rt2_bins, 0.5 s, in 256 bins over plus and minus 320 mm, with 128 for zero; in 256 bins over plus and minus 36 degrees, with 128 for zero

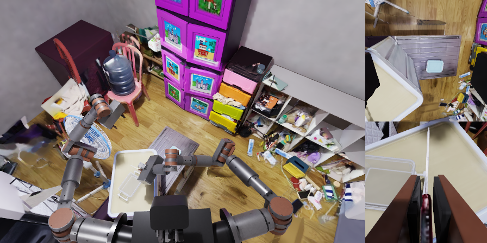R 300 176 475, 29 61 -74, 90 -44 0, 9. L 571 313 552, 20 -7 -98, 80 -57 20, 71. Camera -94 -34 1548, 54 -2 -84, -5 -100 0

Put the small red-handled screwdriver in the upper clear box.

0 121 133 121 102 117 187 255 128 128 128 128 128 128 2
